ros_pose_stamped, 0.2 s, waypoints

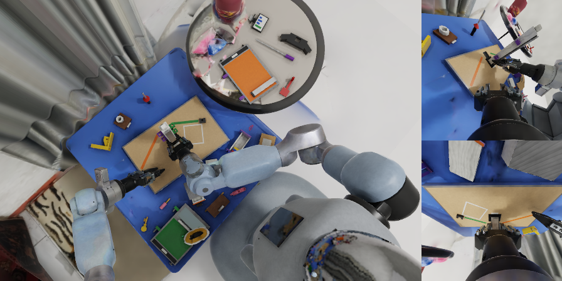R 514 2 46, 69 -13 -71, 19 98 0, 30. L 462 120 59, -20 -74 -64, -65 -39 65, 39. Camera 267 52 1304, 10 -11 -99, -73 -69 0
right_pose: {position: {x: 0.5139, y: 0.0015, z: 0.0460}, orientation: {x: 0.087, y: 0.921, z: -0.034, w: 0.378}}
right_gripper: {position: 0.0301}
left_pose: {position: {x: 0.4623, y: 0.1203, z: 0.0588}, orientation: {x: 0.833, y: -0.359, z: 0.061, w: 0.417}}
left_gripper: {position: 0.0391}

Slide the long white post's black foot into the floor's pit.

right_pose: {position: {x: 0.5122, y: 0.0004, z: 0.0392}, orientation: {x: 0.086, y: 0.922, z: -0.035, w: 0.376}}
right_gripper: {position: 0.0253}
left_pose: {position: {x: 0.4621, y: 0.1183, z: 0.0595}, orientation: {x: 0.831, y: -0.359, z: 0.061, w: 0.420}}
left_gripper: {position: 0.0388}
